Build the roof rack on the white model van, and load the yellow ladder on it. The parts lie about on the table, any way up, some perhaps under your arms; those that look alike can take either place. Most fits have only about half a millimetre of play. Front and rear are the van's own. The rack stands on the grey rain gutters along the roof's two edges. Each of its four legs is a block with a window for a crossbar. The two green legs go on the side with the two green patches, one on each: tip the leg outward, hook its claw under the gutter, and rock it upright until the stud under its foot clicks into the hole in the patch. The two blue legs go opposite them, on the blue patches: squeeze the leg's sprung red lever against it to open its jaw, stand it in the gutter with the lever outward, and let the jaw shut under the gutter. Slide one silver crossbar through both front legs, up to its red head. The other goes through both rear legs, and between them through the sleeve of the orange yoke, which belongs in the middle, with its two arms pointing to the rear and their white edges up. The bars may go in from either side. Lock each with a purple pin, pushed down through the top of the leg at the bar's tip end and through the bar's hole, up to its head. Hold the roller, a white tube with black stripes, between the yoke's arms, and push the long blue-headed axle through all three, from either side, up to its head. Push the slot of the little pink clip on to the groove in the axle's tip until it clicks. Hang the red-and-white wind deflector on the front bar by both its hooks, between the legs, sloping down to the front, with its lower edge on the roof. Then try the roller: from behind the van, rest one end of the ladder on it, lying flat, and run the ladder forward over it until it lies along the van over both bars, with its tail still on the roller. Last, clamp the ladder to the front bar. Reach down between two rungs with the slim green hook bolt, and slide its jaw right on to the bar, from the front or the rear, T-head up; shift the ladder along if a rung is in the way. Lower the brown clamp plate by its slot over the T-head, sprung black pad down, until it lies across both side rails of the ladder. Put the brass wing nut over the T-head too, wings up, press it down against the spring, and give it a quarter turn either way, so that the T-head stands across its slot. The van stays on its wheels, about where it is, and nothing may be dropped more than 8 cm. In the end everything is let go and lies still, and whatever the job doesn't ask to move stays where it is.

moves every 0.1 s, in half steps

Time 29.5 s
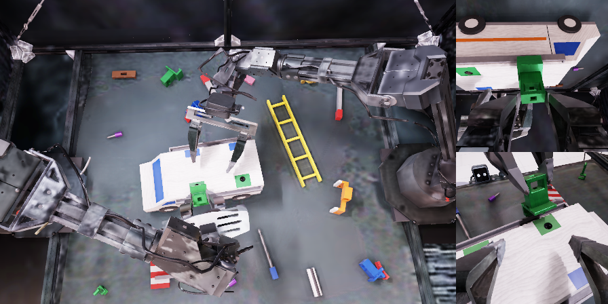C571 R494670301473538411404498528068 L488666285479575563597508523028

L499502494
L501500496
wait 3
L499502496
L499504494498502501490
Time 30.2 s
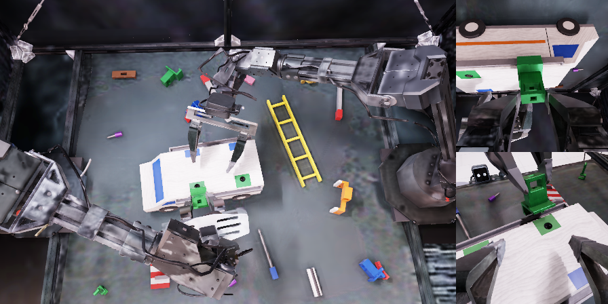C571 R494670301473538411404498528068 L488667284479575563597508522028

L499506489
L498506491498504501490
L497504495
L498504500
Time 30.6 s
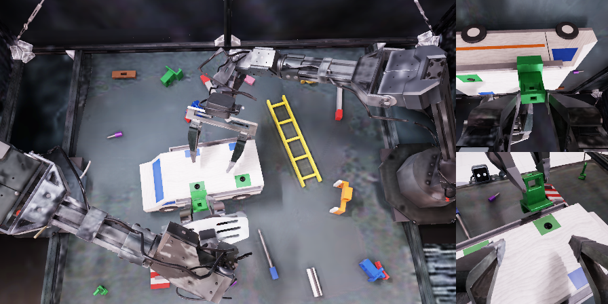C571 R494670301473538411404498528068 L489667283480576562598508520028

L498502501
L498502501
L498502501
L495502503
L495502503
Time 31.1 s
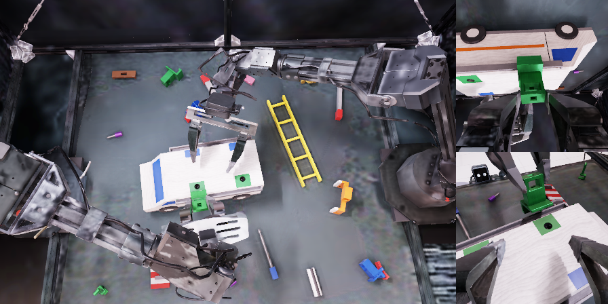C571 R494670301473538411404498528068 L488667283480576562598509520028

hold
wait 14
L502502500
L502506500
L501512502
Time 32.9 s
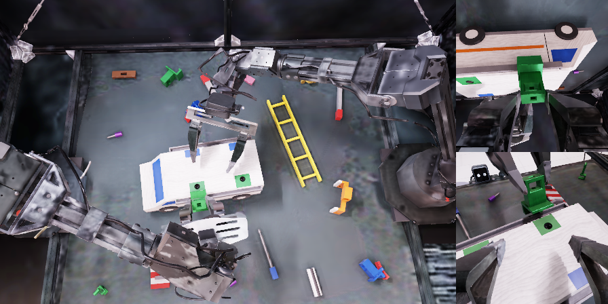C571 R494670301473538411404498528068 L488668283480576562598509519028

L500512502
L498510508
L498508510
L498506510
